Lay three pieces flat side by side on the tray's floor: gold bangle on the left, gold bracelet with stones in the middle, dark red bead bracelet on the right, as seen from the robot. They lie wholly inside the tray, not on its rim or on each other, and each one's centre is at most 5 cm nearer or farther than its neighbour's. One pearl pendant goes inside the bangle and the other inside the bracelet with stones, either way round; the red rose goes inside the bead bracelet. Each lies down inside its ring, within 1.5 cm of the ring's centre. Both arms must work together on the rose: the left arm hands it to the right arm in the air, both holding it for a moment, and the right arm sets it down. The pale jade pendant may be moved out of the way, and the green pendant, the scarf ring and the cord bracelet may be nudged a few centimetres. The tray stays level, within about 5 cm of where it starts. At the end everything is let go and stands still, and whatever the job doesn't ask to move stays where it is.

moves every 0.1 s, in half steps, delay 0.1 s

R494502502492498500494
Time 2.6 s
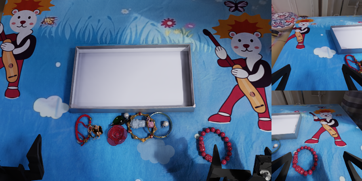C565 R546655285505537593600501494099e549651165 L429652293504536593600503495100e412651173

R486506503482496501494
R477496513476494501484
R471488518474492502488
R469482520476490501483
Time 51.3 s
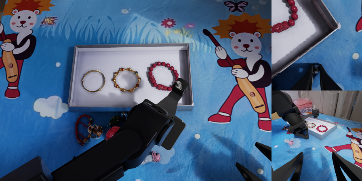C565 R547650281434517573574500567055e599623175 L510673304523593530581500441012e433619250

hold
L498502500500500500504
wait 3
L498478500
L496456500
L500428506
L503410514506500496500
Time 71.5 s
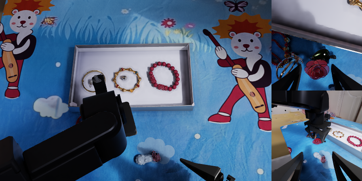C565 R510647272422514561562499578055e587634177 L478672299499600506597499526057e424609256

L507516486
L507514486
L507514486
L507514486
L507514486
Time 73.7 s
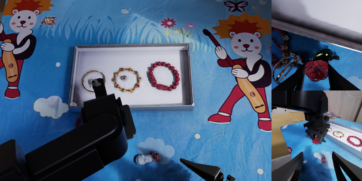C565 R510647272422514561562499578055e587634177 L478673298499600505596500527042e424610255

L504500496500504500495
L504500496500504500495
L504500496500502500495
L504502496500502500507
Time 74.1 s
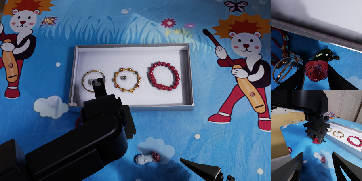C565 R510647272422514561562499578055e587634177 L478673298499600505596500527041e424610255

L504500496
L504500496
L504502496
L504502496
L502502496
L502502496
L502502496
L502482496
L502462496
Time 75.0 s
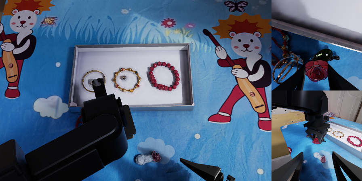C565 R510647272422514561562499578055e587634177 L478673297499600504596500527041e424609256

L502444502502512498500
L503428516508520494500
L489434521510526491500
L487448515505532490500
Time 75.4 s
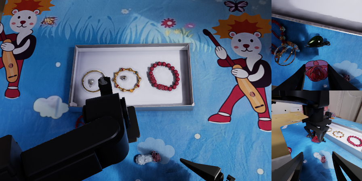C565 R510647272422514561562499579055e587634177 L481665295503600504599496513041e421605258

L490460507503532490500e453458513
L493460510505532490500e457454515
R485502515 L489456519510534493500
R468506528 L487462515504530492500
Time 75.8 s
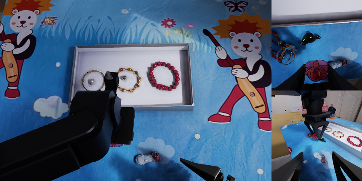C565 R509647272422514561562499579055e585635179 L482660295512599503598488487041e413600259

R446508541 L488470509502528492500
R436516544 L489472511502524494500
R448516537 L489472513502518496500e477460509
R456516537 L489472515502516496500e479458511
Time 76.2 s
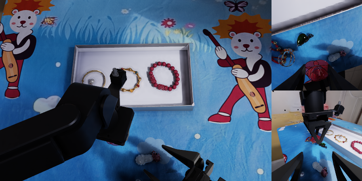C565 R499647280422513561561498579055e579638187 L483658293519598496593481468041e409597259

R460520534 L483472519506516498500
R458516531 L483478517502512496500
R463514524 L485482513502510498500
R479512515 L485482517
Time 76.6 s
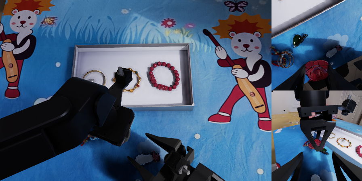C565 R492649286422513561562498579055e573640193 L484656293521598494587478456041e407593261

R483512513 L485480517502506500500e489464511
R483512513 L485480515502510498500e487460511
R479510513 L478480527506508502500
R481508511 L477484523502504500500
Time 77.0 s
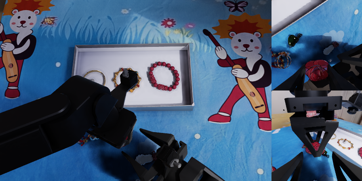C565 R489650289422514561562498579055e570641196 L485654292523597492582476449041e407591262

R483508509 L481486519500502500500
R483508511 L481486519502504500500
R486508507 L481484521
R490506505 L481482519502506500500e490464509
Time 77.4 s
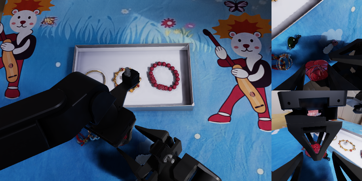C565 R487651290422514561562498579055e568641197 L485654292524597490579475445041e407589262

R494508500 L483480519500514498500e491460511
R494506500 L478482527504506502500
R494506500 L477486525502494502500
R494506500 L483488519502494502500
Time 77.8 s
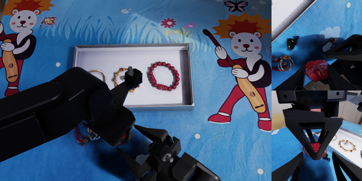C565 R487651290422514561562498579055e568641198 L485653292524596486574472439041e407586263

R494504500 L483488519504496502500
R496502500 L485488519
L483488519
L487490515
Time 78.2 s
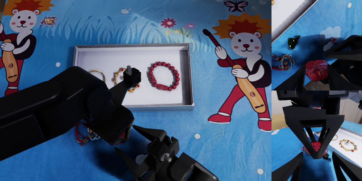C565 R486651291422514561562499579055e567642198 L483653293524596487575473439041e406586263

L492494508
L498496504
hold
hold
hold
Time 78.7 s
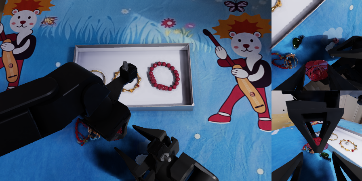C565 R486651291422514561562499579055e567642198 L483652294524596488575474439041e405585263

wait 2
R492498508
R483496517
R485494515
R487496513
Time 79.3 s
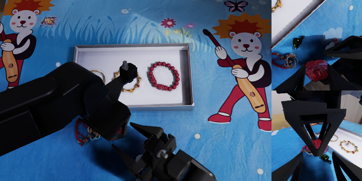C565 R484650293422513561562499579055e565642200 L483652294524596488575474439041e405585263

R489506513
R487504513
R490500507
R492500506
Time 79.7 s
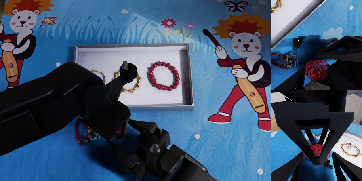C565 R482651294422514561562499579055e563642202 L483652294524596488575474439041e405585263

R492504508
R489502511
R489500511
R494502506
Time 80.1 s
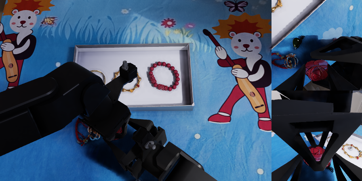C565 R480652296422514561562499579055e562642204 L483652294524596488575474439041e405585263

hold
hold
hold
R500500500500500500495
R500500500500500500495
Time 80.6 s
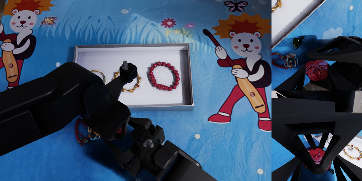C565 R479652297422514561562499579054e561642204 L483652294524596488575474439041e405585263

R500500500500500500495
R502500500500500500495
R500500500500500500495
R502500500500500500495
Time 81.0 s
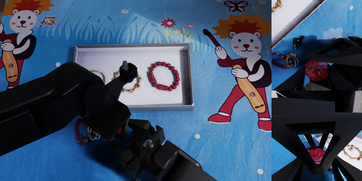C565 R479652297422514561562499579046e561642204 L483652294524596488575474439041e405585263

R500500500500500500495
R502500500500500500495
R500500500500500500495
R500500500500500500495
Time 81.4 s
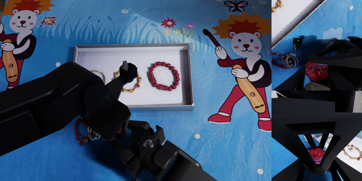C565 R479652296422514561562499579039e561642204 L483652295524596488575474440041e405585263

R502500502500500500495
R502498502500500500495
R502500502500502500495
R502498502500502500495
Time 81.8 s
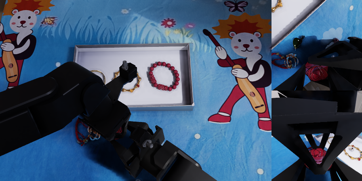C565 R479652296422514561562499579037e561642204 L483652295524596488575474440041e405585263

R500500500500500500507
R500500500
hold
hold
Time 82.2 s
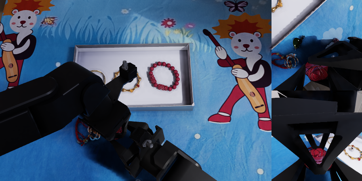C565 R479652296422514561562499579037e561642204 L483652295524596488575474440041e405585263

L500500498500500500514
L500500498500500500512
L500500498498500500506
hold
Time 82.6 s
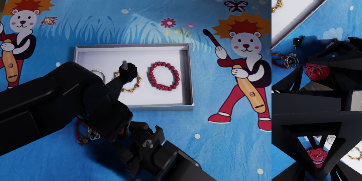C565 R479652296422514561562499579037e561642204 L482652294524596488575474440052e405585263

hold
hold
L494480504
L488458507
L473440514506498498500
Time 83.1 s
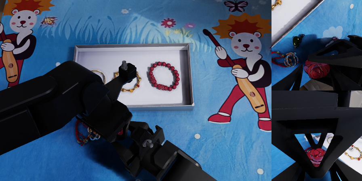C565 R479652296422514561562499579037e561642204 L481650295522597487576474441052e403583263

L465434512508498498500
L450462497510498499500e447462487
L443488487516500501500e441472479
L435506478514502507500
